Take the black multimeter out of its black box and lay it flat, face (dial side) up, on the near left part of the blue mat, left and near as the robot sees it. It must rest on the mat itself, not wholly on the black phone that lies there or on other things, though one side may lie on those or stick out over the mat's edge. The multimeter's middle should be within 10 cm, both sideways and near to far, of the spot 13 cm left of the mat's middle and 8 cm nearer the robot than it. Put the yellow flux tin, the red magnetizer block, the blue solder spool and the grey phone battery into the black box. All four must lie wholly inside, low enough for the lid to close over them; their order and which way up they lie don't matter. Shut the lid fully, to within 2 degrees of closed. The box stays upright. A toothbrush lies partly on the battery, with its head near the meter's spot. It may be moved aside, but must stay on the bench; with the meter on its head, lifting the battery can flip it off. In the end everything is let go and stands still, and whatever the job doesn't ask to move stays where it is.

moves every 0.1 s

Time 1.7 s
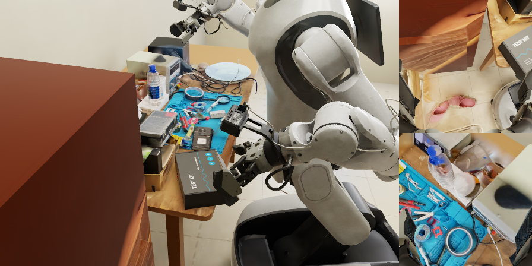C533 R474628626425557467459500591121e583637628 L512625405422556528532499595120e618629426

R503501495501497500500 L501503505498502501500
R506501489501495499500 L503506510496503503500
R507502487501494498500e515484511 L504507512496503504500e515496515
R507502487502494499500e518479514 L503507513497503504500e518491513
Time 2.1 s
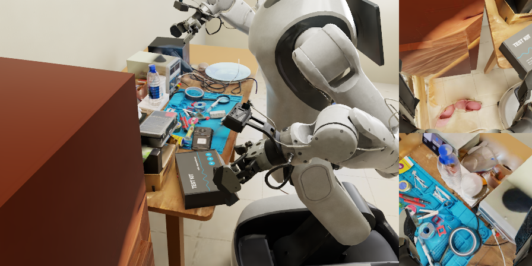C533 R475628622427557462453500588121e586635630 L512627409420553528536506593120e620630430

R507504492503496498500 L505509509497503501500
R507503491502495498500 L504508509497503501492
R507502488501494499500e511483510 L503507511497503503492e509498513
R507502487502494499500e514479511 L503507513497503504494e509499516
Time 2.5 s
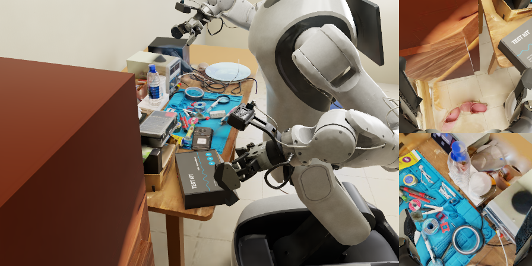C533 R477629618430558458448499585121e590630633 L513629412419551529540511591114e624629434

R509505487503494497500 L506509513496503502500
R509503487502494498500 L504508513496504503500
R507502489502494499500 L502506511497503503500
R506502489502494499500e507484508 L506509510497503501495
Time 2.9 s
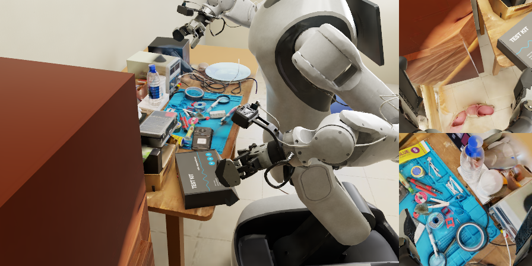C533 R481630612436561454440497580121e592625635 L515631417418549530543519588112e630624439

R507502487501494499500e508481509 L506509510496504502495e526461498
R509504487502494498500 L506511510496504501500e520468500
R508503487502494498500 L506511510496504502500
R508501487502493498500 L505509510496504503500
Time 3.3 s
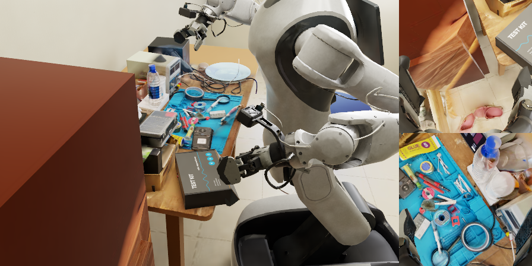C533 R484631608440563450435497576121e594621637 L516634421418547531547526584108e637614439

R507501489502494499500 L504508509497503502500e507488505
R506502489502495499500e503489505 L504508508497503502495e507488504
R507502487501494499500e503487506 L505509508497504502495
R508503486502493498500 L505508508497503503500
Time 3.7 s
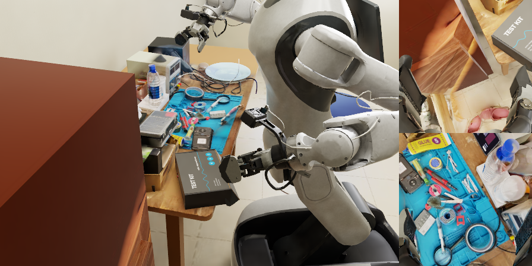C533 R487631602446565446428497569121e595617639 L518638424417546533550534580104e639611442

R508502487502494498500 L503507508496503504500e504495508
R508502486502493499500 L503507508496503503500e505491504
R507502488501494499500 L505508508497503502500
R507502488501495499500 L504507508497503503495
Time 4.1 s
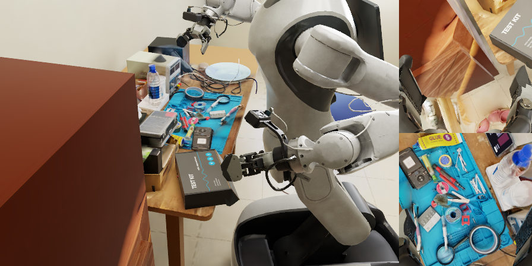C533 R489632598451567444423497563121e594616640 L519640427417544534552540576104e640610445

R507502487502494499500 L504507509497503503495e507481497
R508502486502493498500e498489506 L504507509496504503500e509473492
R508503486502493498500e498488506 L508511512496505501500
R508503487502493499500 L506509511496504502500
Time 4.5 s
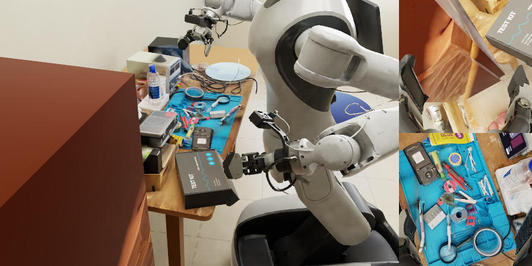C533 R492633592458569441417497555121e593613642 L521643431417542536554548569099e643603445

R507502488501494499500 L504507509497503502500e504484496
R507502488501495499500 L504507510497503503494e504484496
R508502487502494498500 L506509513497504502495
R508502486502493498500 L506508513497504503500
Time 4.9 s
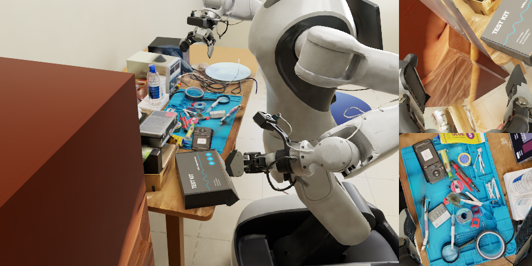C533 R495633587464571439413497549121e592611643 L522645435416540538555554564095e644599445

R508503486501493499500 L505508513496504503500
R508503486501493499500 L505509512496503503500
R507502487501494498500e495491505 L504506511497503503500e501506514
R507502488502495498500 L505506512498503502494e501508516
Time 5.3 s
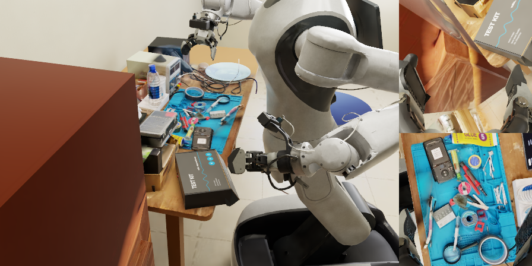C533 R498634583470572438409498542121e590609645 L524648440417539540556560558095e645598448

R507502489502495499500 L503505511497502503494
R507502488501494499500 L503506513497503503500
R507502488501494499500 L504506514497503503500
R507502488501494499500 L504506514497503503500e501503512
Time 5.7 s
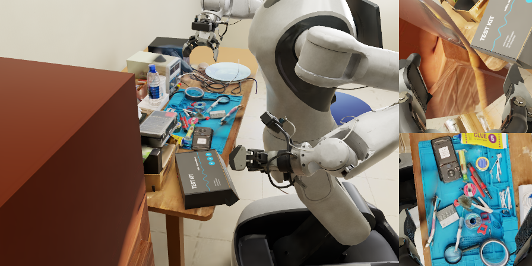C533 R500634579475574437407498535121e587607646 L525650444417537541555565553089e645599451

R508502488501494499500 L504507514497503502500e500505514
R506502490501495499500 L502504510498502503500
R505502492501496499500 L502503511498502503495
R504501493501497499500 L502506512497502502495
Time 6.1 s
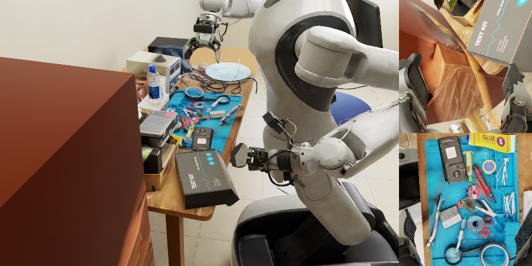C533 R502635575480575437404499529121e585605647 L527653450417536543554570547086e645600455

R504501493501497499500 L503506514497503502500
R504501493501497499500 L503505515498503502500e499504512
R505502493500497499500 L503505515498503502500e499505515
R505502493500497499500 L501504514497502503500
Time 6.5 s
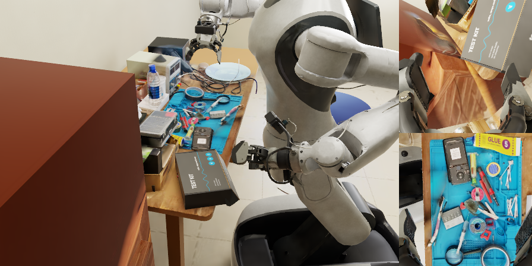C533 R504635572483576437403499526121e583604648 L528655455418535545554573542085e645600459

R504502494501497499500e495492503 L501504514497502503500
R504501494501497499500e495491503 L502504513498502502500
R502501497 L503505512498503502495
L504507513497504503495
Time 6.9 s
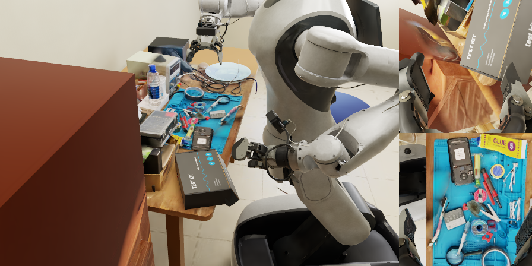C533 R505636570486576437403500522121e581602649 L528656460418534546552577537083e645600460

L504508513496504503500e499503510
L504508514496504503500e499504512
L503506512497503504500
L503506512497503503500
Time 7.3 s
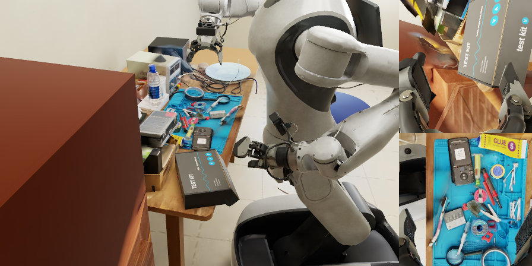C533 R505636570486576437403500522121e581601649 L530660465419532549550582528080e645601463

L503507512497503502495
L504507511497503503495
L504507510497502503500
L504506509497502502500
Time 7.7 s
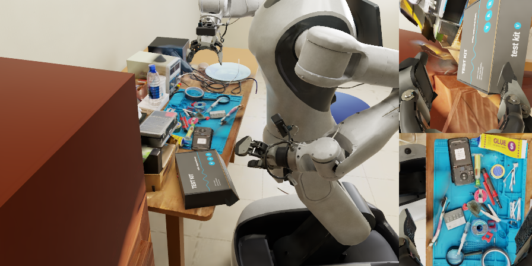C533 R505636570486576437403500522121e581601649 L531662470420531550547586522076e645601464

L503505508498502501500
L503505507498502501500
L502505507498502502500
L502504506498502502500
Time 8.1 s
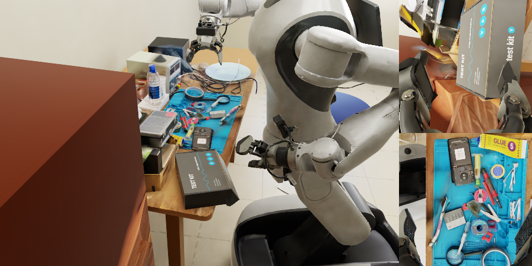C533 R505636570486576437403500522121e581601649 L532664473420531552545587517076e645601464

L502504505
L501502503
L501502503499501501500e501497491
L501502504e502497489
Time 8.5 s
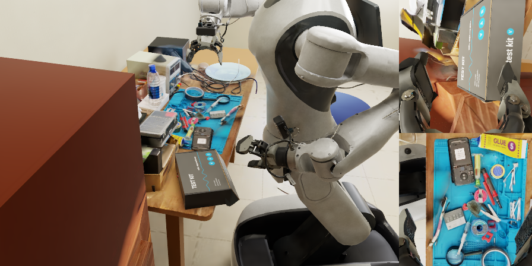C533 R505636570486576437403500522121e581601649 L532664474420530552544589515076e645600463

L503504505499502500500
L502503504498501501500
L502503504
L502503504499501500500
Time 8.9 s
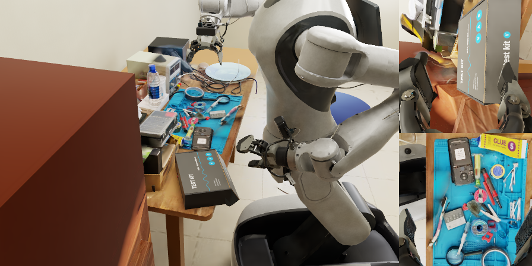C533 R505636570486576437403500522121e581601649 L533665476421531553543589513076e645600462

L502503504499501500500e501498489
L501503504499501501500e501498487
L503503505499502501500
L502503504
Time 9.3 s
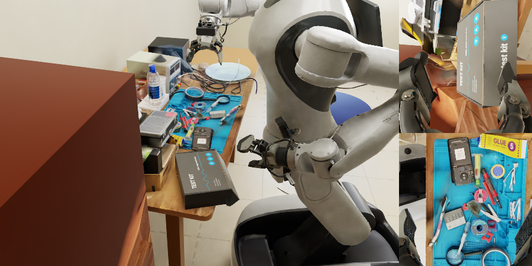C533 R505636570486576437403500522121e581601649 L533666477421530554542590511076e645599459

L502503504499501501500
L501503503e500498490
L500502501e500498490
hold
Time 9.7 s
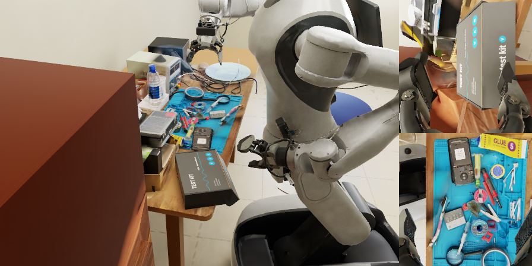C533 R505636570486576437403500522121e581601649 L534667478422530554541591509076e645600457

hold
hold
L501506500499501504500
L501512499498502508500
L501516500499503508500
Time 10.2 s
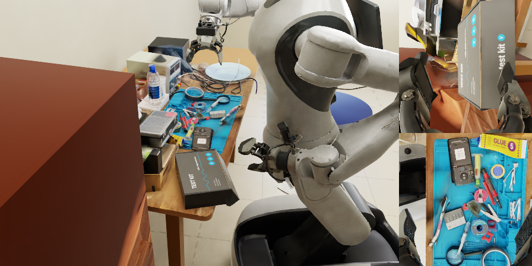C533 R505636570486576437403500522121e581601649 L534670478420525555534594507076e644602456

L500510500500502505500e496510486
L500509500499502505500e495510484
L501512500499503508500
L500516499499503509500
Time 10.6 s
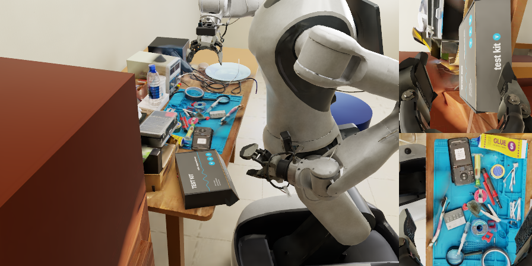C533 R505636570486576437403500522121e581601649 L534674477420517557525597505076e642608451

L500515499499503509500
L499514500499502509500
L499515500499502508500e489518491
L500515500499503508500e488519491
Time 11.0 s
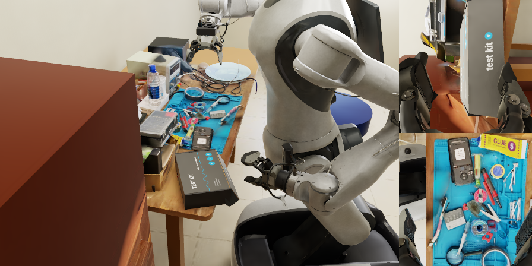C533 R505636570486576437403500522121e581601649 L535680477420508560512599503076e638616449

L500515499498503509500
L496515499499502506500
L493514499
L492512499
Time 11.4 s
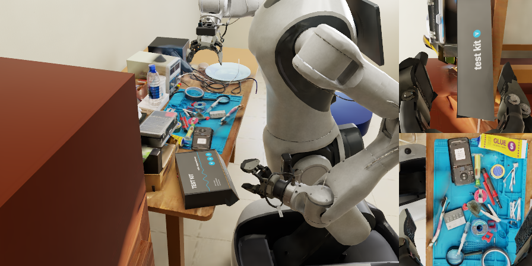C533 R505636570486576437403500522121e581601649 L534685477421503562506600502076e634622448

L493513499500500502500
L493513499e489515506
L495508500e493511508
L491502498
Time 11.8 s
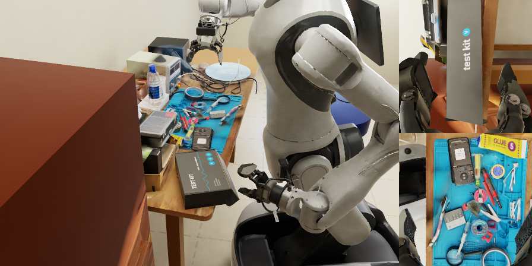C533 R505636570486576437403500522121e581601649 L531689476421502562504600502076e630627449

L487500497
L484500497
L484499497
L484499497
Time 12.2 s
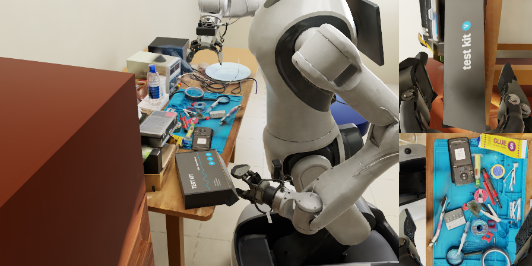C533 R505636570486576437403500522121e581601649 L526689475421502562504600502076e628629449

L489500498
L493498498
L495496499
L496490499
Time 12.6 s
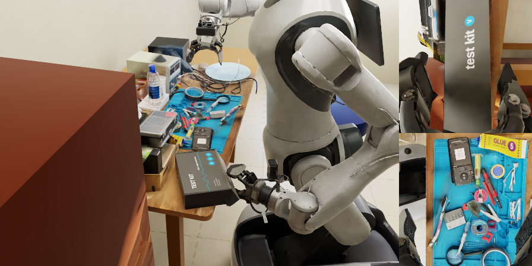C533 R505636570486576437403500522121e581601649 L523688475421502562504600502076e628630449

L498487499
L500489499
L504490500499500501479
L508490500499500501479
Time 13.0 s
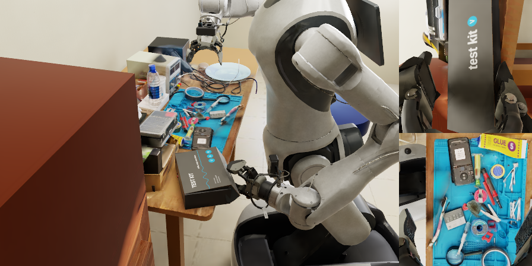C533 R505636570486576437403500522121e581601649 L524684475421502562503600501063e630628449

L511490501500500500487
L511490501
L509489501500500500481
L508487501500500500481
